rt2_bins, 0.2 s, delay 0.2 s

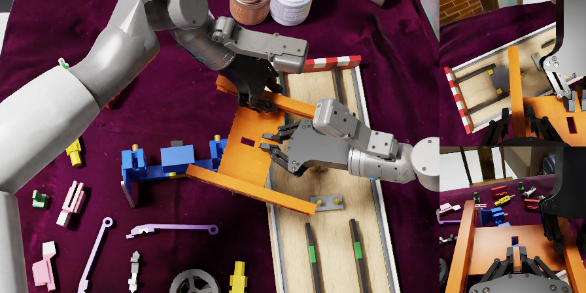R 426 -46 241, 22 89 -39, 97 -23 2, 9. L 505 -54 239, -13 -60 -79, -97 23 -1, 27. Camera 126 13 1113, 32 2 -95, 6 -100 0

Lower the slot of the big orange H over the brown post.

0 128 128 128 128 128 128 255 129 133 135 128 128 128 161
